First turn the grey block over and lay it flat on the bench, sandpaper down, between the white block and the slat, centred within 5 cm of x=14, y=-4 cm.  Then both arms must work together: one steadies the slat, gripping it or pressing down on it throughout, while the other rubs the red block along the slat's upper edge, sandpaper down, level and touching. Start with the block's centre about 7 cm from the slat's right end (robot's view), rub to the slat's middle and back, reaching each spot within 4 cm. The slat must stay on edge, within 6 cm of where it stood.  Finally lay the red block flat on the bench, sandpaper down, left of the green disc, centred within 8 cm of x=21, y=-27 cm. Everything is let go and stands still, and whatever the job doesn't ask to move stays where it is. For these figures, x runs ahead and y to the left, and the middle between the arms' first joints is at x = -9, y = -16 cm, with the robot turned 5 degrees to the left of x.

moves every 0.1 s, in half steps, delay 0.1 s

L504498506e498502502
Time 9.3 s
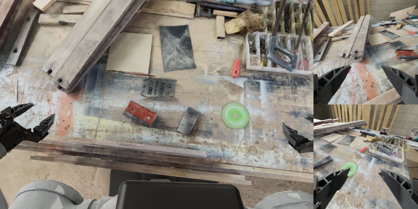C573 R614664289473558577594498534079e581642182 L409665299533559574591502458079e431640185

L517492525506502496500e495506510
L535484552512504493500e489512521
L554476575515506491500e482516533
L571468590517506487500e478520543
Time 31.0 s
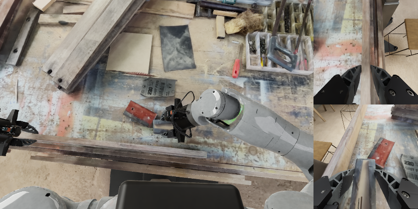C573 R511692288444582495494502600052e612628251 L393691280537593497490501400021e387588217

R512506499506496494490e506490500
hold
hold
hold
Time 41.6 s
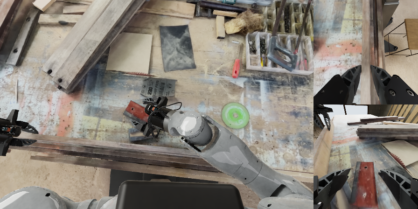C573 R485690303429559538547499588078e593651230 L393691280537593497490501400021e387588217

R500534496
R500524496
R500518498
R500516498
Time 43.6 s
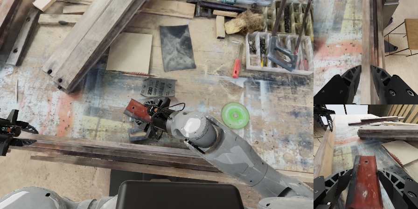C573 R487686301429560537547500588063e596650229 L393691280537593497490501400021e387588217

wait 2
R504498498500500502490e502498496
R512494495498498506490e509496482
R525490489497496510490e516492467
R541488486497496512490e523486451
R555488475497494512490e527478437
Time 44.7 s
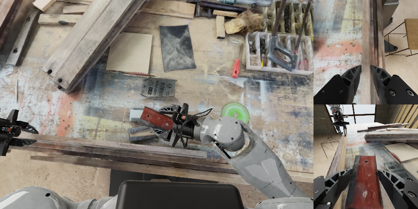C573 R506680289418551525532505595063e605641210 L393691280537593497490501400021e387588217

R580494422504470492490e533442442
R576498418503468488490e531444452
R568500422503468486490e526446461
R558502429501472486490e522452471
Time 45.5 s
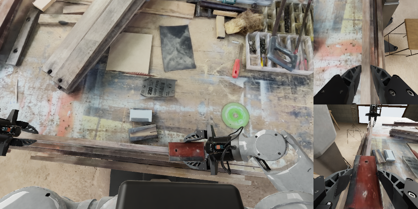C573 R527679265420560499498500600063e614625198 L393691280537593497490501400021e387588217

hold
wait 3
R500504500
R500506500
R500508500
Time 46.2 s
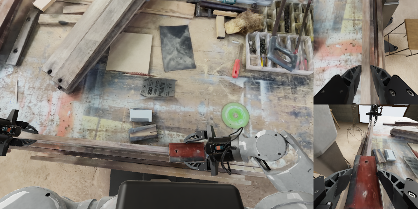C573 R527679264420560498497500600063e614625198 L393691280537593497490501400021e387588217

R500508500
R500508500
R500508502
R498508502
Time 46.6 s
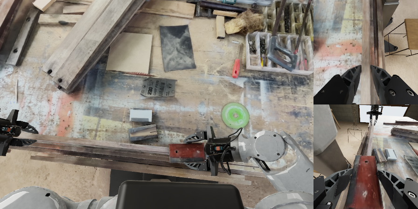C573 R527681264420560498497500600063e614625198 L393691280537593497490501400021e387588217

R498508502
R500508502
R500508502
R500508502
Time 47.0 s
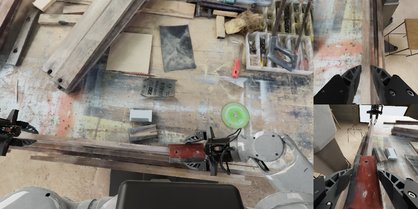C573 R527683264420560498497500600063e613626198 L393691280537593497490501400021e387588217

R498508502
R498508502498502502490
R500508502
R500500500500500500490
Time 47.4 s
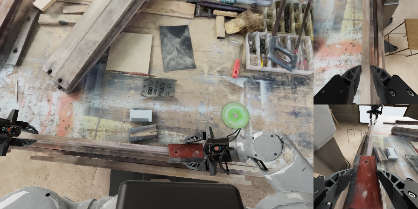C573 R527683264420559498497500600063e613626198 L393691280537593497490501400021e387588217

hold
hold
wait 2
R498502502
R492504502
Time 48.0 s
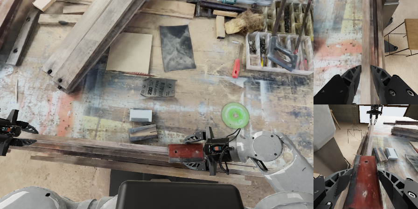C573 R526683264420560498497500600063e613627198 L393691280537593497490501400021e387588217

R486502501
R484502501
R478502503
R472502502
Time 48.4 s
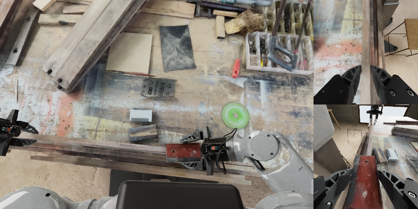C573 R523683265420560498497500600063e612628199 L393691280537593497490501400021e387588217

R472500504
R472498504
R472498504
R470498504
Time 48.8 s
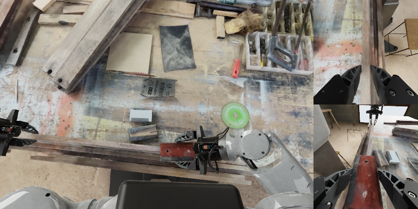C573 R518683265420560498497500600063e610632201 L393691280537593497490501400021e387588217

R468498504
R470498504
R470498504
R466500504
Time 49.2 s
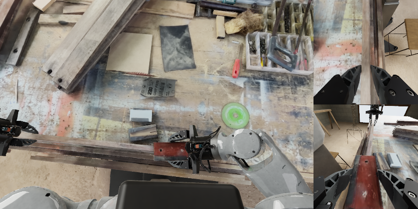C573 R512683266420560498497500600063e608636203 L393691280537593497490501400021e387588217

R466500504
R468498504
R470498504
R468498506
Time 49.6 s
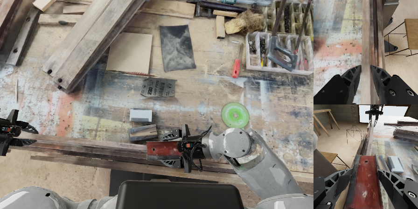C573 R506683266420560498497500600063e604640206 L393691280537593497490501400021e387588217

R466500506
R464502504
R464504504
R466502504
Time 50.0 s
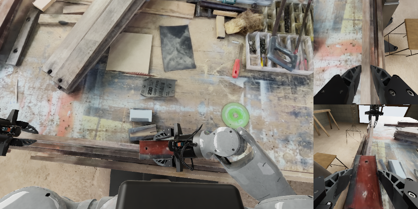C573 R500684267420560498497500600063e601644208 L393691280537593497490501400021e387588217

R470502504
R470500504
R470500504
R470498504
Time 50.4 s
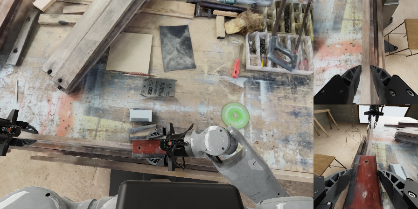C573 R494684268420560498497500600063e597648211 L393691280537593497490501400021e387588217

R470500504
R470500502
R470498502
R470498504
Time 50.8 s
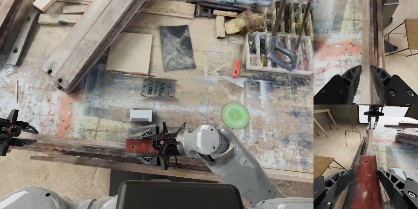C573 R488684268420560498497500600063e593651213 L393691280537593497490501400021e387588217

R468498504
R464500504
R462502504
R464502504
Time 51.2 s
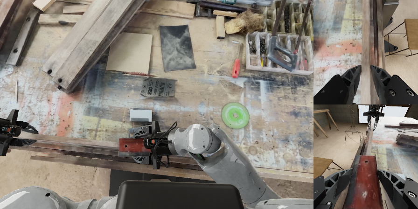C573 R482684269420560498497500600063e588653216 L393691280537593497490501400021e387588217

R468502504
R472500502
R474498503
R472498502
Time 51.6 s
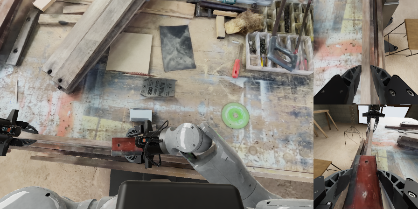C573 R476684270420560498497500600063e584656218 L393691280537593497490501400021e387588217

R470498504
R468498504
R466500504
R466500504
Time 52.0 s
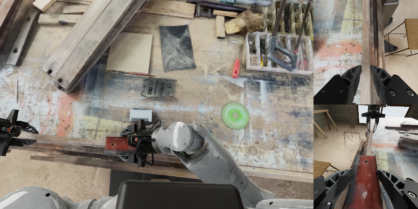C573 R470684270420560498497500600063e579657220 L393691280537593497490501400021e387588217

R466500502
R468502502
R468502502
R468502504
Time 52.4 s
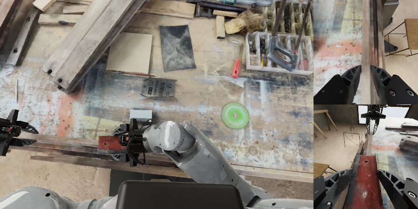C573 R464684271420560498497500600063e574659223 L393691280537593497490501400021e387588217

R468502504
R466504502
R466504502
R466504502
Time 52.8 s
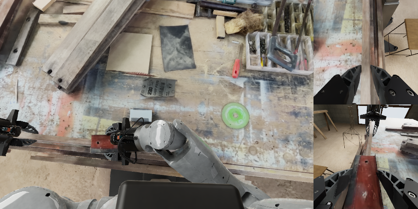C573 R457684272420559498497500600063e569660225 L393691280537593497490501400021e387588217

R468504502
R472504502
R472504502
R470502502
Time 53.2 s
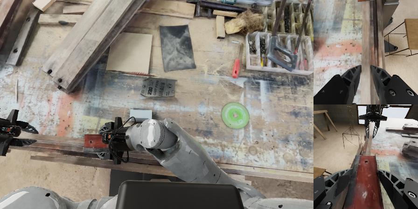C573 R452684272420559498497500600063e564661227 L393691280537593497490501400021e387588217

R470502502
R482502501e488500505 Le500500500
R482502501
R476502503
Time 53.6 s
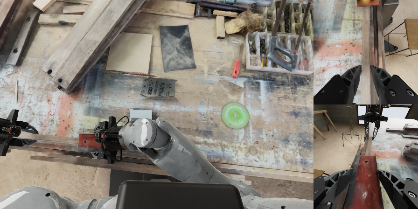C573 R447684273420560498497500600063e560661228 L393691280537593497490501400021e387588217

R482502501e491500512 Le500500500
R482502501
R478502503
R484502501e491500512 Le500500500
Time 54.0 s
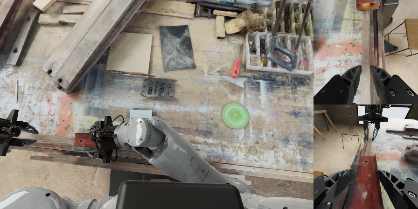C573 R443684273420560498497500600063e558661230 L393691280537593497490501400021e387588217

R486500501
R488500501
R492500500e498500508 Le500500500
R488500499
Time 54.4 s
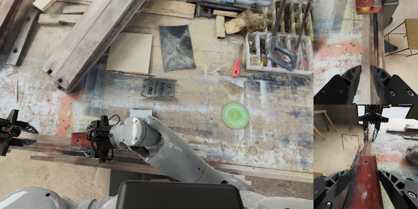C573 R441684273420560498498500600063e556660232 L393691280537593497490501400021e387588217

R490500499e499498512 Le500500500
R482504501
R488504501e497498512 Le500500500
R484506501
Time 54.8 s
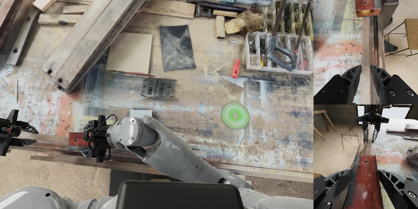C573 R438684274420559498498500600063e555660234 L393691280537593497490501400021e387588217

R490506499e499498512 Le500500500
R488506499
R488506499
R492506500e496498506 Le500500500
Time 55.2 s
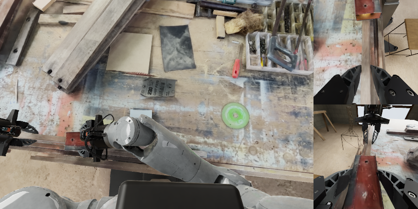C573 R436684274419559498497500600063e554660236 L393691280537593497490501400021e387588217

R494506500
R492506500
R494506500e500498508 Le500500500
R496504500
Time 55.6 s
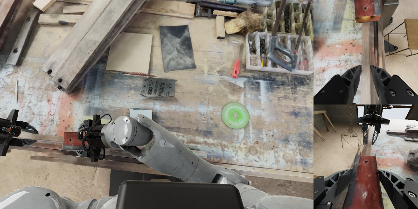C573 R434684274419559498498500600063e553660237 L393691280537593497490501400021e387588217

R496504500
R494504500
R494506500e500498506 Le500500500
R494506500
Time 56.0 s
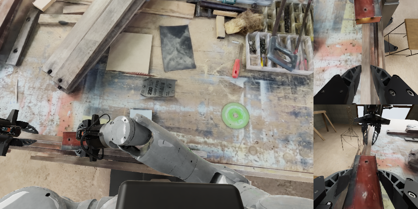C573 R433684274419559498498500600063e552659238 L393691280537593497490501400021e387588217

R494504500
R494504500
R496504500e500500504 Le500500500
R494504500
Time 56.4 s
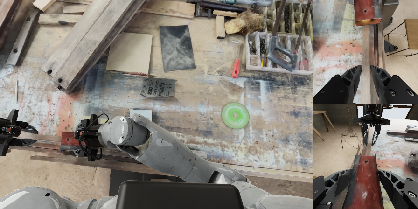C573 R432684274420559498497500600063e552659239 L393691280537593497490501400021e387588217

R494504500
R492504500
R496504500e500498506 Le500500500
R496504500
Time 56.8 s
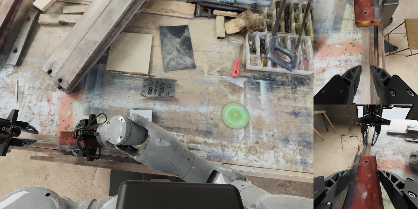C573 R431684274420559498498500600063e551659240 L393691280537593497490501400021e387588217

R494506500
R492504500
R494504500
R498504500
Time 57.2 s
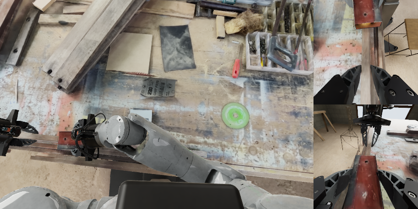C573 R430684275420559498497500600063e550659240 L393691280537593497490501400021e387588217

R500504498
R500504498
R500500500
hold
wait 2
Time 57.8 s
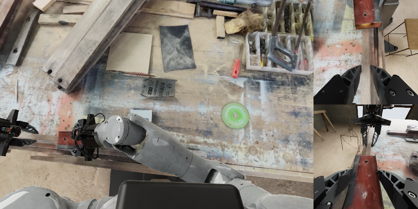C573 R430684275420560498497500600063e551659240 L393691280537593497490501400021e387588217

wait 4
R504502500
R508502498
R516502499
R522502497
R526502497
R530502496
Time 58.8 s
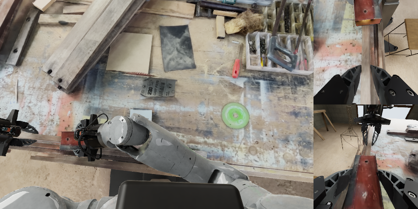C573 R434684274420560498497500600063e554659240 L393691280537593497490501400021e387588217

R530502496
R530502496
R532502498
R532502498e523504479
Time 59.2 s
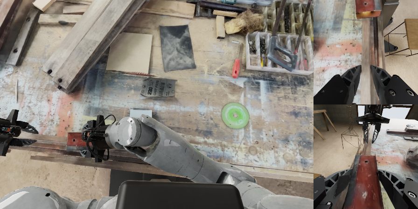C573 R440684273420560498497500600063e559660238 L393691280537593497490501400021e387588217

R532504498e521504477
R526502495
R526502497
R530504498
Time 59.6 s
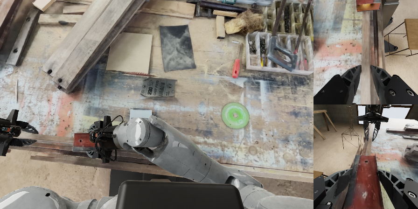C573 R445684273420560498497500600063e563660235 L393691280537593497490501400021e387588217

R532504498
R532504496
R532502496
R532504496
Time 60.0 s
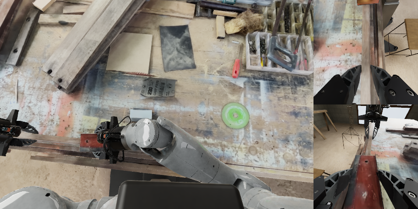C573 R451684272420560498497500600063e568660234 L393691280537593497490501400021e387588217

R532504496
R528504498
R528504498
R530504496e519498477
